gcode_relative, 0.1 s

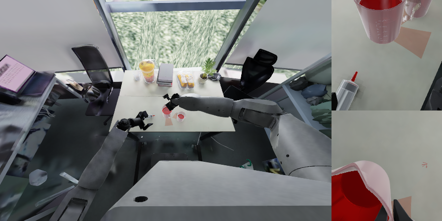R 554 16 128, 22 17 -96, 64 -77 1, 6. L 422 192 161, 41 -65 -64, -86 -52 -2, 89. Base. Camera 160 62 874, 44 -1 -90, 0 -100 1

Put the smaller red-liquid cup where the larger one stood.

T1 G91 G1 X-7.1 Y-0.8 Z-1.5 A-0.2 B0.0 C-0.3 S3.3
T2 G91 G1 X-4.7 Y10.9 Z-1.7 A-0.1 B0.3 C1.6 S90.0
